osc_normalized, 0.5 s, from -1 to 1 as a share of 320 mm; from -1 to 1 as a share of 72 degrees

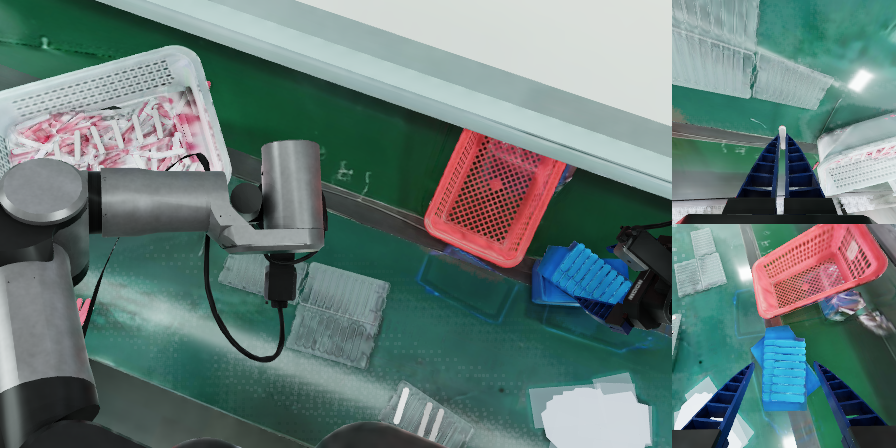R 480 -226 96, 16 57 -81, 96 -27 0, 85. L 389 233 75, 12 20 -97, -40 90 14, 7. Camera 109 32 1129, 28 11 -95, 36 -93 0

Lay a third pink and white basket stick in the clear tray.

[0.000, 0.000, 0.000, 0.000, 0.000, 0.000, -0.68, -0.351, -0.612, -0.120, -0.101, -0.072, -0.208, 0.96]
